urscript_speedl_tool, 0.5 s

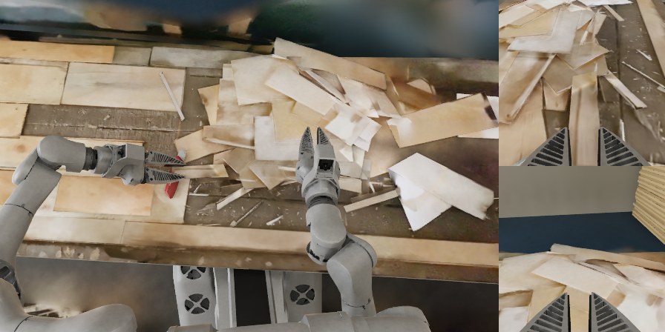R 174 969 402, 4 46 89, 100 0 -4, 20. L -188 1083 333, 78 62 7, 8 0 -100, 29. Camera 1151, 1 95 31, 100 -1 0

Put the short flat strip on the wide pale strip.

speedl(in_tool([-0.003, 0.108, -0.042, -0.14, 0.03, 0.06]), a=5) # right
rq_move(212) # right
speedl(in_tool([-0.046, -0.084, -0.057, 0.35, 0.01, -0.28]), a=5) # left
rq_move(201) # left
